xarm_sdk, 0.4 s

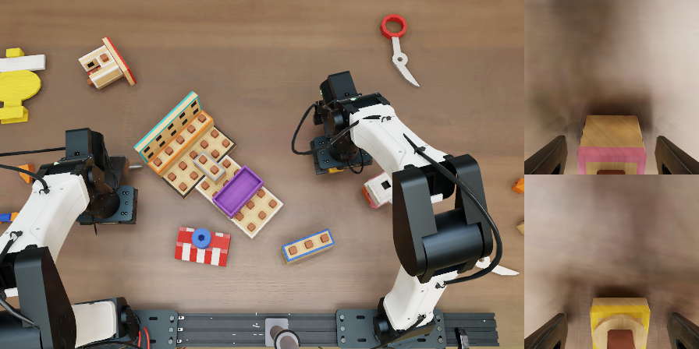R 328 -164 16, 0 0 -100, 19 -98 0, 65. L 220 276 22, 1 0 -100, 2 -100 0, 56. Camera 32 -2 896, 29 -1 -96, 0 -100 1
right.set_servo_cartesian([328.3, -164.1, 16.3, 179.8, -0.2, 10.9])
right.set_gripper_position(576)
left.set_servo_cartesian([220.4, 276.4, 21.8, 179.7, -0.4, 0.9])
left.set_gripper_position(496)

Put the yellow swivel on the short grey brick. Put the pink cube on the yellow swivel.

right.set_gripper_position(136)
left.set_servo_cartesian([220.4, 276.4, 21.8, 179.7, -0.4, 0.8])
left.set_gripper_position(142)
